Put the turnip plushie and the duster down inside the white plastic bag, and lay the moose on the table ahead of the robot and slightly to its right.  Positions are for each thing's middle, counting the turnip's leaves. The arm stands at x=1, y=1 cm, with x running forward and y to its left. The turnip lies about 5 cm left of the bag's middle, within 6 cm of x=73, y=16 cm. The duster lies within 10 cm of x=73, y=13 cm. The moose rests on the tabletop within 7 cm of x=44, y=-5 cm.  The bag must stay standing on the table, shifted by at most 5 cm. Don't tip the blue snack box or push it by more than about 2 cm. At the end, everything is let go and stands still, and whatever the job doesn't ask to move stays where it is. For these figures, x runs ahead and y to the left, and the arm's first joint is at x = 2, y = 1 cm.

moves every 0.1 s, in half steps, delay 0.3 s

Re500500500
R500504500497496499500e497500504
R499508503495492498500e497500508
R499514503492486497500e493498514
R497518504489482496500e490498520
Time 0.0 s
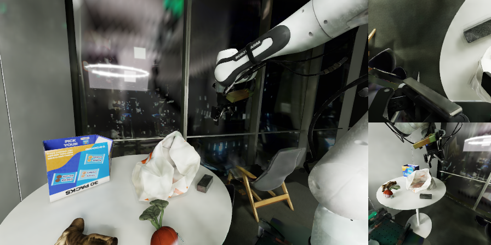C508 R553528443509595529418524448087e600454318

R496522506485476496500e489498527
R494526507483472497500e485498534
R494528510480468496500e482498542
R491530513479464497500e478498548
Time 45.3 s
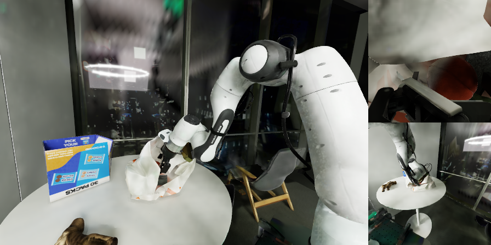C508 R470587440453579539516551416087e564470364

R567432446508494498460
R570428434508496498460
R573426426507498497469
R572428413506502495479
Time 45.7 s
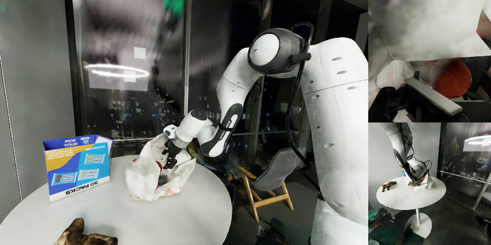C508 R477580438453578542521556420080e568465358

R568432401504504494489
R557446414504504494500
R550454404500504491500
R547460398498506492500
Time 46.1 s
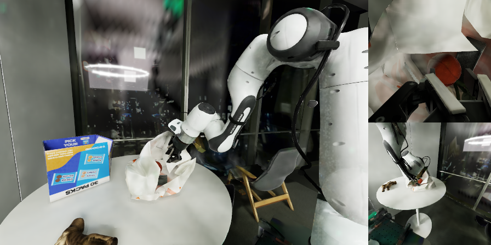C508 R483571431454577544522559422044e576459349

R540468412497506493500
R533470405495508494500
R526470401495510494500
R519472400495510494500
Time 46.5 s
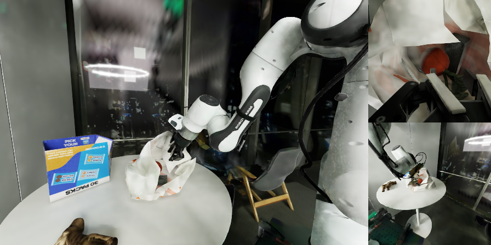C508 R486565421458578546522558422043e585455338

R510474394492510493500
R504478392488512494500e567500459
R499482390487514495500
R502486415489510496500
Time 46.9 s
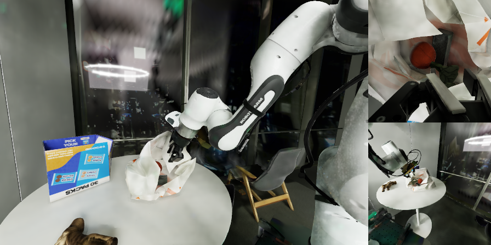C508 R487562409464581546520555419043e592454330

R496490418489512496500
R492494418487514495500
R483494408485516496500
R484492428488512497500
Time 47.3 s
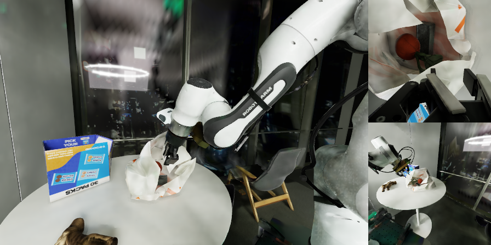C508 R484560394470585544518550415043e597454326

R476492430488512497500
R471494430487514495500
R461498423484514494500
R466500437487512495500
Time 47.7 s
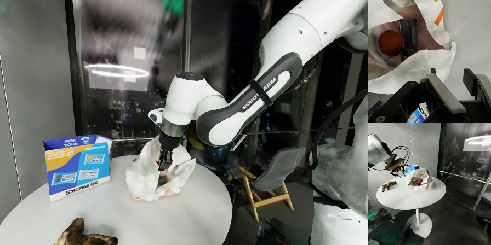C508 R481560383474588540515545412043e597454325

R459508437485512496500
R455512437484514494500
R448514427481516493500
R455512442484512494500
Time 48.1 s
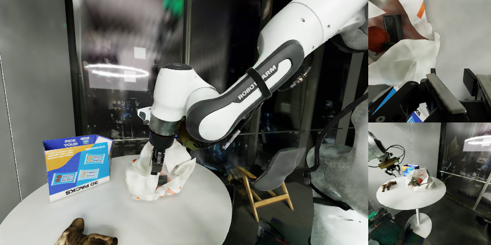C508 R476559373478591536511539409043e595454325

R450514442482512495500
R448518441481514493500
R442520434479516492500
R451516448483512492500
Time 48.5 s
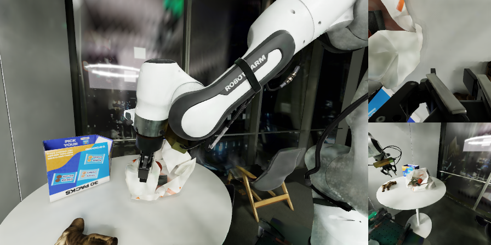C508 R469561362482594529507531405043e588454326

R446522446481512493500
R444528447479514492500
R440530444478516491500
R449526453481514492500
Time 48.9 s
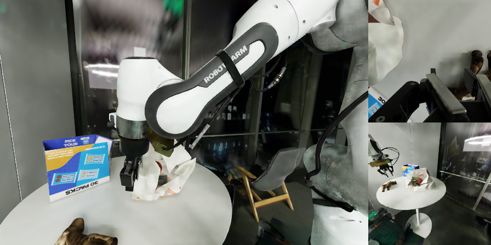C508 R462563353487597522502522403043e580455327

R454532464483512492500
R463534473486510493500
R471534481488510493500
R477530484488510493500
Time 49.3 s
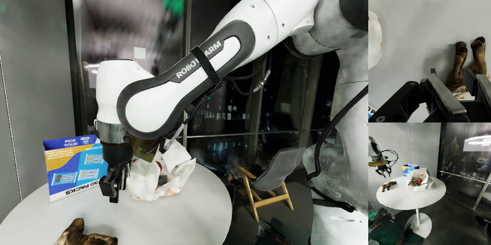C508 R456567346491599514498514401043e572457328

R480524485490508494500
R483518488491508495500
R486514489492506497500
R489512490492506497500
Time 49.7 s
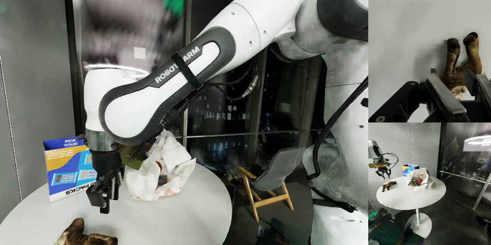C508 R453573343494599508495508400043e565459329

R489512490494506496500
R489512492494506496500
R490506494494504496500
R494502496496504497500
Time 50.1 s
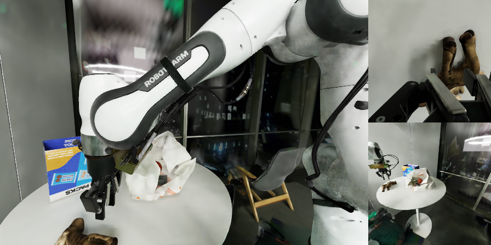C508 R451576341496600505493505400043e561461330

R495498498
R497496499
R500496500
R500496500
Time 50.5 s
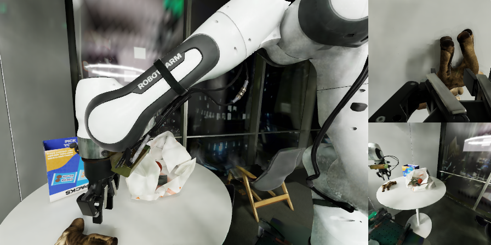C508 R450577340498600504492504400043e559462330

R500496500
hold
hold
hold
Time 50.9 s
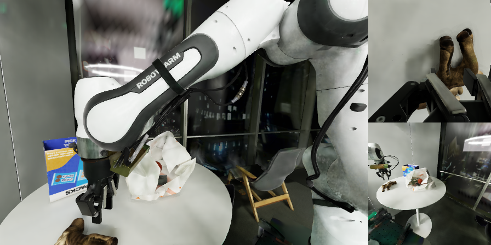C508 R449577340498600503492503400043e559462330

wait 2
R496530500
R493560499
R489582496
R485576496
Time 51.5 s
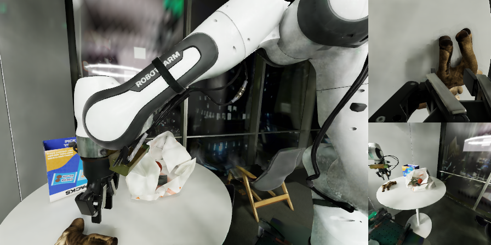C508 R449577340498600503491503400043e558462330

R486572498
R487560502
R490548502
R491542504
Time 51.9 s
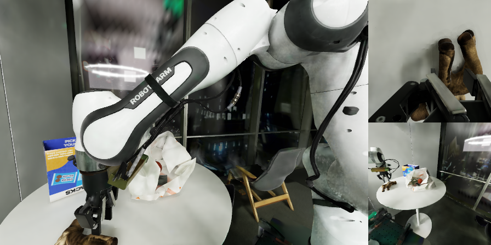C508 R449586339500600502490502401043e554464331

R492534506503498505500
R494530505504496505500
R494526505504496505500
R494524505504496505500
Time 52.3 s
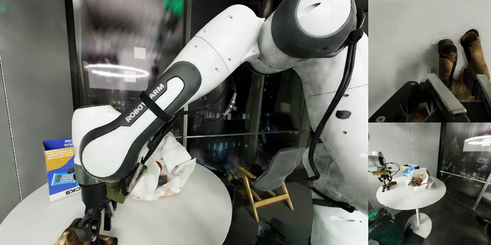C508 R448594339500600501490501401043e550467332

R494522505504496505500
R494524505504496505500
R492518506504496505500
R492512506504496505500
